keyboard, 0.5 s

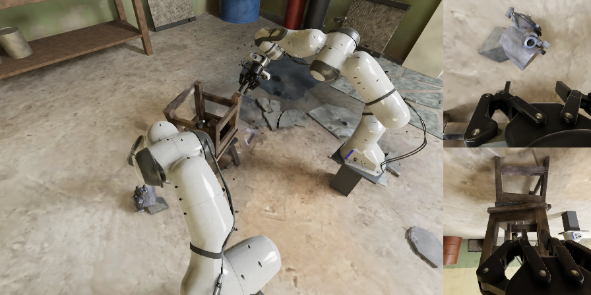R 123 784 1147, -52 61 -59, 75 0 -66, 34. L -357 1032 729, -37 92 9, -83 -37 42, 89. Camera 1214, 0 74 67, 100 0 0

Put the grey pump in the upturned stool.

L> a28 s34 e6
